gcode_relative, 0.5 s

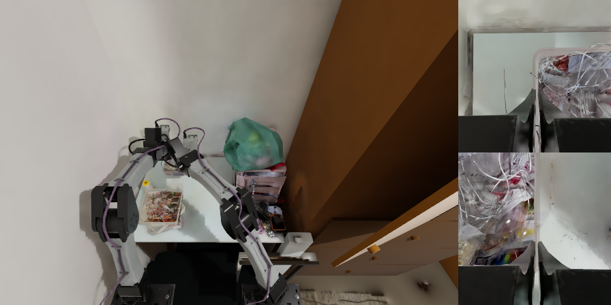R 470 89 169, 75 -2 -66, -1 -100 3, 3. L 545 225 167, 79 0 -62, 0 -100 -1, 3. Camera -99 -61 866, 69 -1 -73, 0 -100 2

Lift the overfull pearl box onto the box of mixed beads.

T1 G91 G1 X-15.4 Y0.3 Z2.6 A0.1 B0.0 C1.6 S0.0
T2 G91 G1 X-20.2 Y2.0 Z3.2 A0.0 B0.1 C2.0 S0.0
